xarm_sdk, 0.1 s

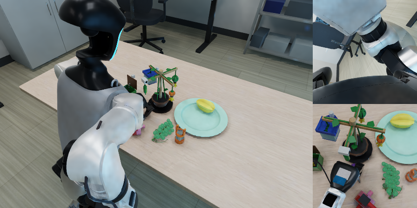R -146 -148 108, -21 91 -35, 54 -19 -82, 95, tips -40 25 131, -44 135 125, -59 42 53. L 236 61 9, 14 -33 -93, 77 -56 31, 0, tips 22 79 115, 20 85 115, 54 44 49. Camera -220 -413 694, 55 48 -68, 66 -75 0
right.set_servo_cartesian([-146.5, -147.6, 108.0, -113.0, -26.9, 24.1])
right.set_gripper_position(850)
right.move_thumb(-39.9, 24.6, 130.9)
right.move_index(-44.3, 135.3, 124.8)
right.move_middle(-59.1, 42.1, 53.0)
left.set_servo_cartesian([236.3, 61.2, 8.5, 161.6, 10.2, 50.5])
left.set_gripper_position(2)
left.move_thumb(22.4, 78.7, 115.1)
left.move_index(20.2, 85.0, 114.5)
left.move_middle(54.4, 44.2, 48.6)

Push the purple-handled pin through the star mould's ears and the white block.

right.set_servo_cartesian([-146.4, -147.8, 108.0, -113.1, -26.9, 24.2])
left.set_servo_cartesian([237.6, 52.2, 7.4, 161.7, 10.3, 52.0])
left.set_gripper_position(0)
left.move_thumb(22.3, 79.3, 114.9)
left.move_index(20.3, 85.3, 114.7)
